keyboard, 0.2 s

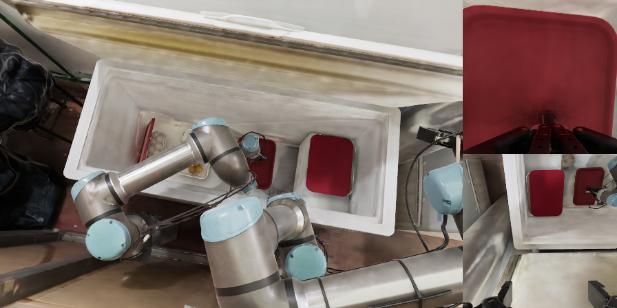R 500 701 204, 8 88 46, -98 0 18, 87. L 134 1627 319, 17 98 -8, 97 -18 -14, 0. Camera 1748, 0 98 21, 100 0 0

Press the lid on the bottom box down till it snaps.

L> r8
